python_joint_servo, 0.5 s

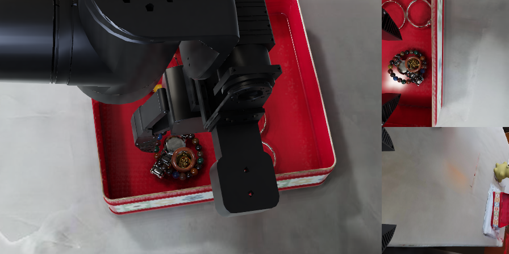R joints 8 -36 -47 -143 8 82 82, 376 -445 174, 77 28 -58, 36 -93 2, 94. L joints 76 160 72 -108 6 6 -85, 354 13 57, -3 20 -98, -18 96 20, 76. Camera 145 3 718, 32 0 -95, 0 -100 0
right.servo_j([0.141, -0.624, -0.824, -2.497, 0.138, 1.435, 1.424])
right.gripper.move(0.094)
left.servo_j([1.321, 2.791, 1.265, -1.878, 0.098, 0.097, -1.491])
left.gripper.move(0.076)

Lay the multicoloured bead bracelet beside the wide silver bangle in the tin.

left.servo_j([1.322, 2.849, 1.186, -1.847, 0.099, 0.109, -1.469])
